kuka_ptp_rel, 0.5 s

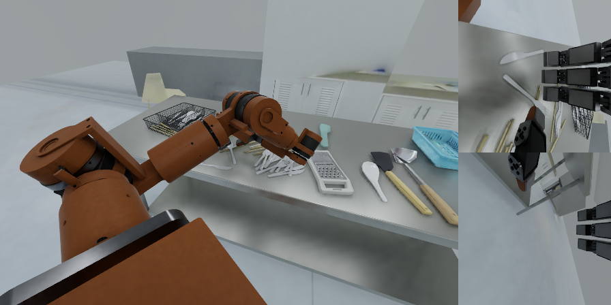R joints 109 -81 -140 -45 -98 95 148, 501 -437 -225, 58 13 -80, -15 99 5, 114, tips -129 -30 147, -227 -163 111, -203 -195 109, -176 -221 96. L joints -21 98 -104 59 -89 -127 61, 510 616 54, -2 13 -99, -88 46 8, 28, tips -133 66 123, -125 98 122, -101 123 122, -76 147 111. Torso joints 385. Base. Head 53 35. Camera 57 44 513, 50 65 -57, 80 -60 0

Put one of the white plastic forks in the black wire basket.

L: PTP_REL {A1 3.29, A2 -0.46, A3 0.26, A4 -2.66, A5 0.01, A6 -0.69, A7 -1.00}
L: GRIP(27.0)
